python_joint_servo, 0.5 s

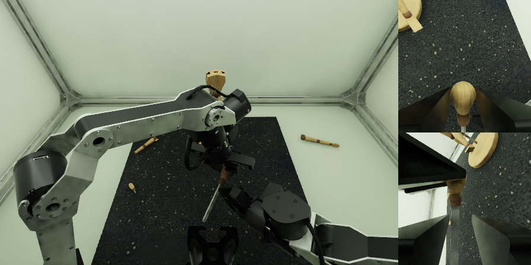R joints 62 64 14 27 18 78, 198 -38 123, 67 62 -40, -6 -49 -87, 29. L joints -49 111 95 -59 7 -23, 259 -45 134, 6 -27 -96, -47 -86 21, 30. Camera -44 9 591, 70 4 -71, 3 -100 -3
right.servo_j([1.089, 1.123, 0.239, 0.474, 0.321, 1.365])
right.gripper.move(0.029)
left.servo_j([-0.853, 1.942, 1.661, -1.037, 0.122, -0.398])
left.gripper.move(0.030)

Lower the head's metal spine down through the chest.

right.servo_j([1.158, 0.830, 0.247, 0.179, 0.390, 1.374])
right.gripper.move(0.030)
left.servo_j([-0.759, 1.847, 1.725, -1.010, 0.201, -0.269])
left.gripper.move(0.019)
